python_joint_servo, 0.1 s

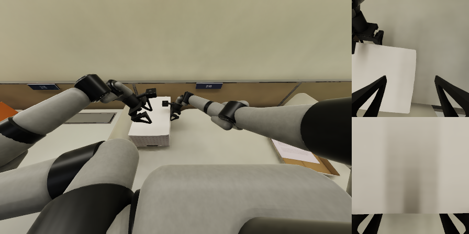R joints -44 -9 -41 -43 -20 20 -62, 599 96 100, 0 45 -89, 100 2 1, 85. L joints 18 86 49 -148 43 44 -74, 404 189 300, 6 -51 -86, -99 -13 1, 84. Torso joints 650. Base. Camera 63 62 642, 69 0 -72, 0 -100 0
right.servo_j([-0.773, -0.158, -0.715, -0.751, -0.354, 0.357, -1.077])
right.gripper.move(0.085)
left.servo_j([0.322, 1.509, 0.851, -2.575, 0.759, 0.760, -1.287])
left.gripper.move(0.084)
torso.move(0.650)
base.move(0.000, 0.000, 0.000)

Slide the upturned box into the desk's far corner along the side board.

left.servo_j([0.178, 1.472, 0.637, -2.565, 0.698, 0.770, -1.260])
